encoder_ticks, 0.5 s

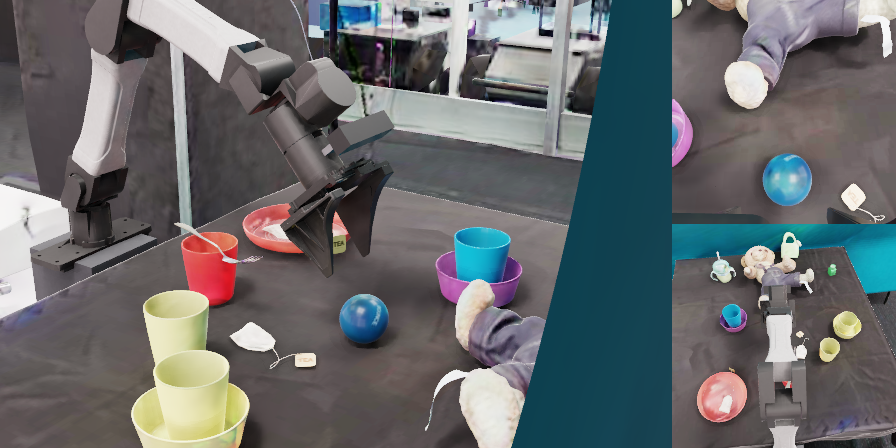R joints -3 112 91 -27 -1 0, 497 -28 104, 66 -3 -75, -5 -100 -1, 74. Camera 1081 -919 568, -52 77 -37, 83 56 0
2009,3326,3079,1740,2042,2048,74

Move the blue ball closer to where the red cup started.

2010,3434,3082,1839,2047,2051,74
